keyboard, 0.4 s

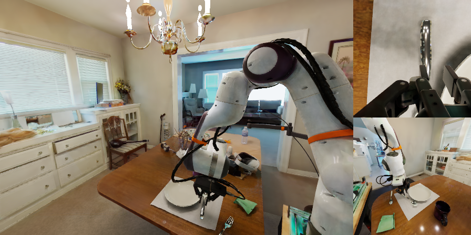R 132 575 626, -16 99 5, -93 -17 32, 27. Camera 627, 0 21 98, 100 1 0

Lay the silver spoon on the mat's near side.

> f13 k2
